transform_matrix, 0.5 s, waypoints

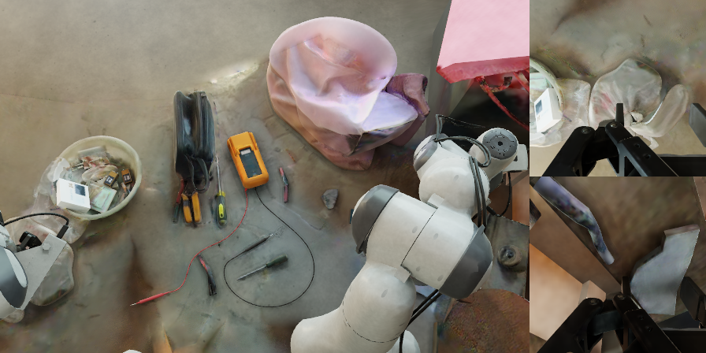R 387 -753 145, 17 -31 -93, 88 48 0, 50. L 284 382 342, 6 8 -99, -81 59 0, 63. Camera -10 -74 1315, 39 -8 -92, -20 -98 0
right matrix: -0.449 0.877 0.174 0.387 0.818 0.481 -0.315 -0.753 -0.360 0.001 -0.933 0.145; gripper: 0.050
left matrix: -0.590 -0.805 0.063 0.284 -0.801 0.593 0.084 0.382 -0.104 -0.001 -0.995 0.342; gripper: 0.063

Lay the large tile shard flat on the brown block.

right matrix: -0.448 0.877 0.172 0.390 0.819 0.480 -0.314 -0.752 -0.358 0.000 -0.934 0.145; gripper: 0.065
left matrix: -0.587 -0.807 0.063 0.284 -0.803 0.590 0.082 0.382 -0.104 -0.002 -0.995 0.342; gripper: 0.062
